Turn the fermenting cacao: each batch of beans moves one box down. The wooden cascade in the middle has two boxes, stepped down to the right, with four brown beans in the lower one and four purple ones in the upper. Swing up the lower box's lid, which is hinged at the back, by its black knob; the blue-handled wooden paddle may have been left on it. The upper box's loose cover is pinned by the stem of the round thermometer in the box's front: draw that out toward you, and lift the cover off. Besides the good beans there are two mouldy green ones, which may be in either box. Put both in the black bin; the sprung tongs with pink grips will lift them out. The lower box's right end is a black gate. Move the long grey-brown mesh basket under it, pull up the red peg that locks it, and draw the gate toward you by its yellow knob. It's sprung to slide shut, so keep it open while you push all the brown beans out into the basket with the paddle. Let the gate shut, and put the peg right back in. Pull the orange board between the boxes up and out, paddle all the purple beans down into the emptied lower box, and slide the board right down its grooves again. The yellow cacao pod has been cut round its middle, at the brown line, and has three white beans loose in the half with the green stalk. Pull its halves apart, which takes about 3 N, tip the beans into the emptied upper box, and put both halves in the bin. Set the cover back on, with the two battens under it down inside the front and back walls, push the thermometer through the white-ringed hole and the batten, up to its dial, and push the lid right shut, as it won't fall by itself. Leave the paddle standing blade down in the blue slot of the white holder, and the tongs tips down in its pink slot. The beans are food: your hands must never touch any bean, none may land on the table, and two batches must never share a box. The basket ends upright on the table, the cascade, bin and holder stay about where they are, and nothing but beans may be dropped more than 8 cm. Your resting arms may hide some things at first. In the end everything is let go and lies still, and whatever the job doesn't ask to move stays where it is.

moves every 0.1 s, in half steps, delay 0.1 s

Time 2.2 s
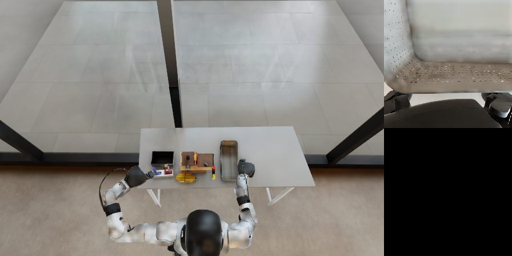C557 R573793358514599498504501600095e564759293 L442752336513595529587475543047e427727277

R502532502
R500530496495502506500
R499528490493502505500
R497526486494500503500
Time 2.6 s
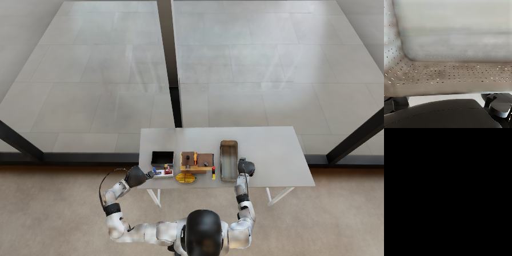C557 R574794361515599501504498600095e563759294 L442752336513595529587475543047e427727277

R498526484494502503500
R498526484494500503500
R498526482492502503500
R498526482492502503500
